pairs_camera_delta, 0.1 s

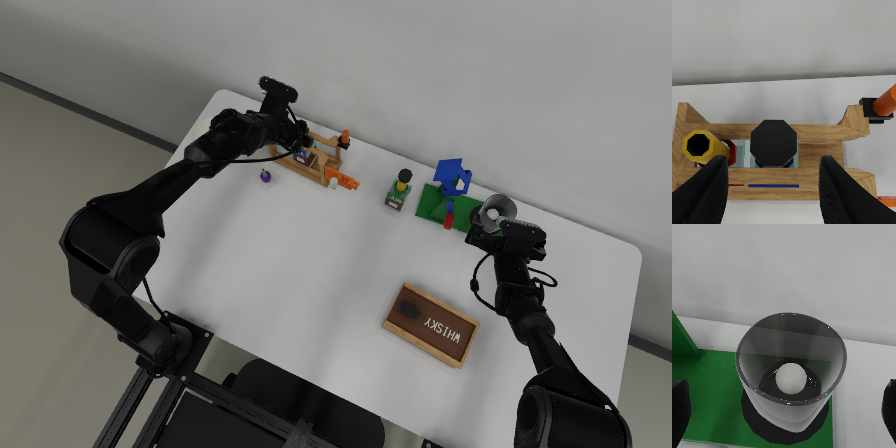R 360 2 808, 21 -61 77, 97 23 -8, 99. L -91 -209 802, 31 -27 91, 88 44 -17, 44. Camera 869, 0 -34 -94

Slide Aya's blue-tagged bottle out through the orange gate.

R: position x=+0 y=+0 z=+0 grip=+1 | L: position x=+8 y=-9 z=+23 rotation rx=+0.0 ry=-0.4 rz=+0.2 grip=+1
